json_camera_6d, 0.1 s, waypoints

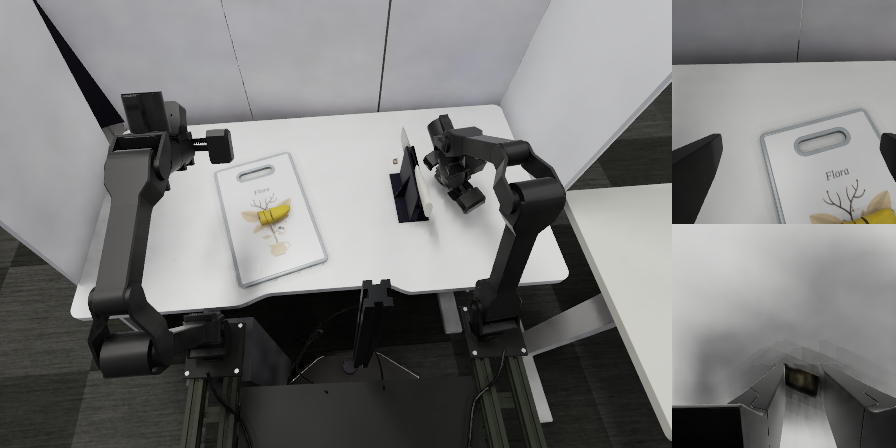R 318 -90 973, 33 32 89, 45 78 -44, 17. L -291 -166 739, -3 -37 93, 100 -6 1, 85. Camera 840, -2 -48 -88
{"right": {"position": [0.318, -0.090, 0.973], "rotation": [0.833, -0.543, -0.110, 0.448, 0.777, -0.442], "gripper": 0.017}, "left": {"position": [-0.291, -0.166, 0.739], "rotation": [-0.050, -0.927, -0.372, 0.998, -0.059, 0.012], "gripper": 0.085}}

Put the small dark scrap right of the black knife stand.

{"right": {"position": [0.319, -0.087, 0.981], "rotation": [0.831, -0.545, -0.110, 0.449, 0.775, -0.444], "gripper": 0.014}, "left": {"position": [-0.291, -0.166, 0.738], "rotation": [-0.050, -0.927, -0.373, 0.998, -0.059, 0.012], "gripper": 0.085}}
